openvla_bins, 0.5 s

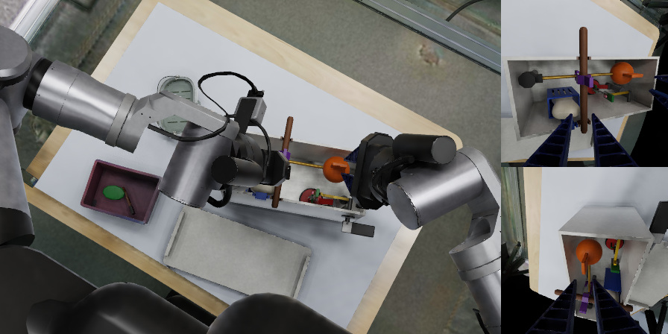R 173 1 952, -18 -8 98, -18 98 5, 24. L 36 8 948, 37 4 93, 92 9 -37, 28. Camera 1125, 0 -20 -98

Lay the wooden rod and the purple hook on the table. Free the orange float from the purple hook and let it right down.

127 128 144 128 128 128 58 135 129 143 128 128 128 69
